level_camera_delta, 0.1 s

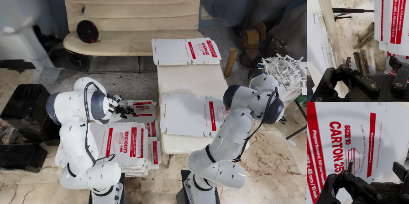R 549 1044 650, -61 79 4, -79 -61 6, 88. L -156 1119 637, 63 78 4, -78 63 5, 88. Camera 1152, 0 82 57, 100 -1 0

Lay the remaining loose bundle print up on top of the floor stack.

R529501506500500501499 L532499508499502501499
